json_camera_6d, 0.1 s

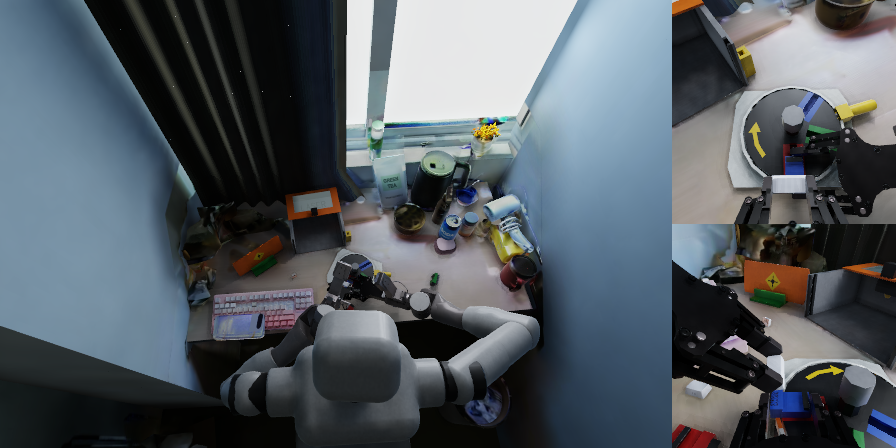R 56 221 1372, -88 -18 43, 39 -80 45, 41. L 30 212 1328, 30 -26 92, 92 33 -20, 32. Camera 1335, -2 -50 -87
{"right": {"position": [0.056, 0.221, 1.372], "rotation": [-0.261, -0.568, -0.780, 0.389, -0.802, 0.454], "gripper": 0.041}, "left": {"position": [0.030, 0.212, 1.328], "rotation": [0.254, -0.906, -0.340, 0.920, 0.334, -0.205], "gripper": 0.032}}

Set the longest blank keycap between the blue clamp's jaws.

{"right": {"position": [0.056, 0.221, 1.372], "rotation": [-0.261, -0.568, -0.781, 0.389, -0.802, 0.453], "gripper": 0.033}, "left": {"position": [0.038, 0.217, 1.328], "rotation": [0.245, -0.912, -0.328, 0.922, 0.324, -0.213], "gripper": 0.030}}
